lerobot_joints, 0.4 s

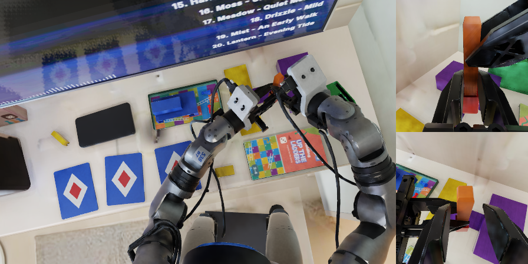R joints -63 -46 16 4 58 65 13, 391 -89 134, 59 56 -58, 63 -77 -9, 35. L joints -49 12 -24 11 -29 23 -10, 387 -79 105, 63 -77 -9, -76 -64 11, 14. Camera 156 -6 850, 18 12 -98, 3 -99 -12
{"right_j1.pos": -63.1, "right_j2.pos": -46.1, "right_j3.pos": 15.9, "right_j4.pos": 4.0, "right_j5.pos": 58.4, "right_j6.pos": 65.0, "right_j7.pos": 13.1, "right_grip.pos": 43, "left_j1.pos": -48.9, "left_j2.pos": 12.4, "left_j3.pos": -24.4, "left_j4.pos": 11.0, "left_j5.pos": -29.1, "left_j6.pos": 23.4, "left_j7.pos": -10.4, "left_grip.pos": 17}

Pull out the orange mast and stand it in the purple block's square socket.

{"right_j1.pos": -63.3, "right_j2.pos": -45.4, "right_j3.pos": 16.4, "right_j4.pos": 4.5, "right_j5.pos": 58.0, "right_j6.pos": 64.5, "right_j7.pos": 14.0, "right_grip.pos": 0, "left_j1.pos": -48.9, "left_j2.pos": 12.5, "left_j3.pos": -24.3, "left_j4.pos": 11.1, "left_j5.pos": -29.1, "left_j6.pos": 23.3, "left_j7.pos": -10.3, "left_grip.pos": 0}
